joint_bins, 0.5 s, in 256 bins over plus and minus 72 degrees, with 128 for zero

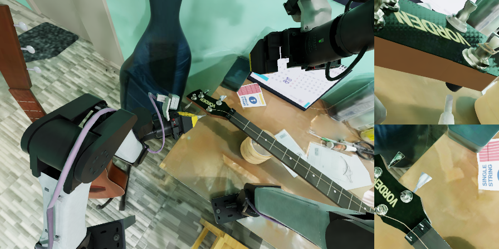R joints -13 76 98 -82 -7 -11, 277 -277 309, 50 0 -87, -1 -100 0, 94. L joints -37 131 41 86 44 -42, 289 -129 59, 16 -99 -4, -70 -14 70, 8. Camera 60 -3 564, 38 -18 -91, -21 -97 10

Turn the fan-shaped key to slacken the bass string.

128 128 128 128 128 128 255 128 128 128 127 128 47 11
